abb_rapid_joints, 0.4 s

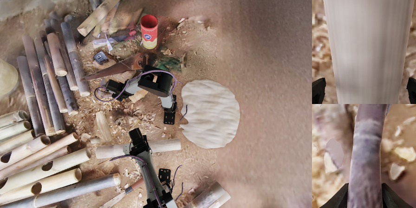R joints -10 100 42 -2 4 6, 365 -302 14, 49 -15 -86, -29 -96 1, 32. L joints -57 88 49 -48 -7 -69, 154 31 50, 14 3 -99, 20 -98 0, 89. Camera 68 -5 940, 3 -26 -96, -99 -11 0
T_ROB_R: MoveAbsJ [-9.5,99.8,42.4,-1.8,4.1,6.0], vmax, fine, tool0;
T_ROB_R: g_MoveTo 32.3;
T_ROB_L: MoveAbsJ [-57.1,88.2,48.9,-48.1,-7.4,-68.8], vmax, fine, tool0;
T_ROB_L: g_MoveTo 88.7;

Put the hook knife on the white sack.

T_ROB_R: MoveAbsJ [-8.9,99.9,42.6,-1.4,3.4,5.9], vmax, fine, tool0;
T_ROB_R: g_MoveTo 0.0;
T_ROB_L: MoveAbsJ [-56.6,90.0,47.6,-44.9,-7.3,-68.3], vmax, fine, tool0;
T_ROB_L: g_MoveTo 38.0;
